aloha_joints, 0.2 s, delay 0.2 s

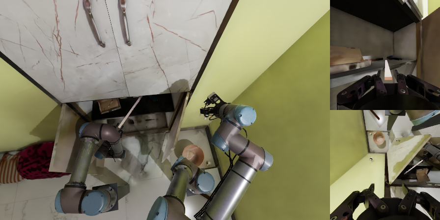R joints 46 -126 110 -95 -70 -41, 380 -366 613, 49 1 -87, -2 100 0, 87. L joints 79 10 95 -285 -117 -180, 547 216 5, 79 -61 0, -61 -79 0, 46. Camera 75 6 1399, 38 -14 -92, -16 -98 9
[1.372, 0.178, 1.651, -4.980, -2.037, -3.133, 0.52, 0.797, -2.201, 1.926, -1.666, -1.221, -0.716, 1.00]

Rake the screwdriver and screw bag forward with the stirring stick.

[1.372, 0.180, 1.647, -4.983, -2.037, -3.139, 0.47, 0.797, -2.201, 1.926, -1.666, -1.221, -0.716, 1.00]
